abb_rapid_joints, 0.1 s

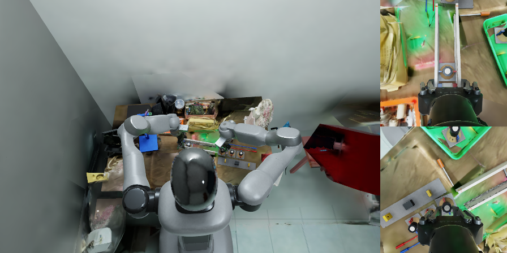R joints 9 46 -81 94 -11 -8 -61, 421 -220 60, 1 0 -100, 71 71 1, 28. L joints 161 77 -71 -63 -55 9 39, 502 30 26, -7 -26 -96, -96 26 0, 65. Camera -193 9 1502, 49 -1 -87, -6 -100 -2
T_ROB_R: MoveAbsJ [9.4,45.7,-80.9,94.2,-11.1,-7.8,-60.6], vmax, fine, tool0;
T_ROB_R: g_MoveTo 27.8;
T_ROB_L: MoveAbsJ [161.5,77.2,-70.8,-63.1,-55.4,9.0,39.0], vmax, fine, tool0;
T_ROB_L: g_MoveTo 65.0;

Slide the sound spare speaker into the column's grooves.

T_ROB_R: MoveAbsJ [8.7,46.1,-81.0,92.9,-11.1,-7.6,-60.0], vmax, fine, tool0;
T_ROB_R: g_MoveTo 0.0;
T_ROB_L: g_MoveTo 23.9;
